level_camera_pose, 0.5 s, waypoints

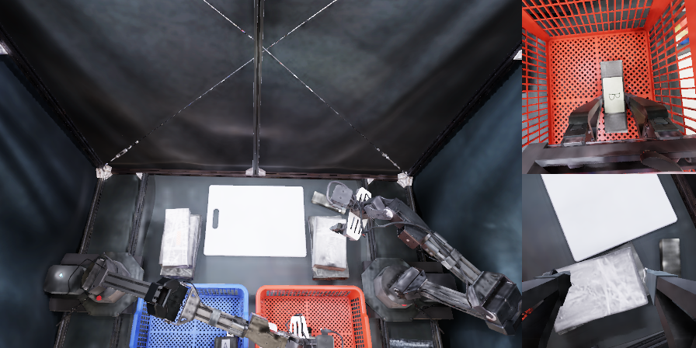R 256 1016 378, -44 88 19, 39 0 92, 60. L 182 1230 37, 52 86 1, 0 1 -100, 41. Camera 1255, 2 89 46, 100 -3 0
R564754344456588519539500592060 L545808259552586501500501400041

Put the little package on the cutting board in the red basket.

L545808258552585500500500400000
